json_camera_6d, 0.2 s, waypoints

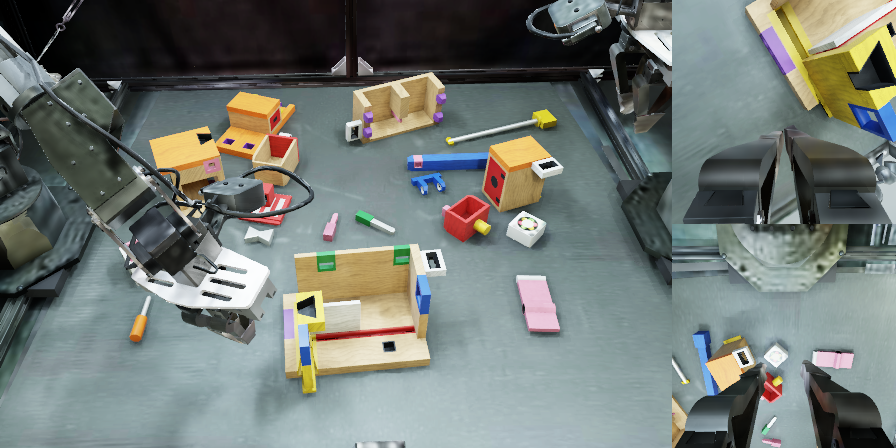R 334 -123 656, 2 71 70, -1 70 -71, 29. L -99 118 622, 35 61 71, 85 12 -51, 0. Camera 586, -3 -72 -70
{"right": {"position": [0.334, -0.123, 0.656], "rotation": [1.000, -0.010, -0.023, -0.009, 0.700, -0.714], "gripper": 0.029}, "left": {"position": [-0.099, 0.118, 0.622], "rotation": [0.394, -0.787, 0.474, 0.850, 0.115, -0.514], "gripper": 0.000}}

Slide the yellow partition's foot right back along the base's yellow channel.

{"right": {"position": [0.334, -0.123, 0.656], "rotation": [1.000, -0.009, -0.024, -0.011, 0.701, -0.713], "gripper": 0.029}, "left": {"position": [-0.090, 0.136, 0.616], "rotation": [0.441, -0.859, 0.261, 0.780, 0.224, -0.584], "gripper": 0.000}}
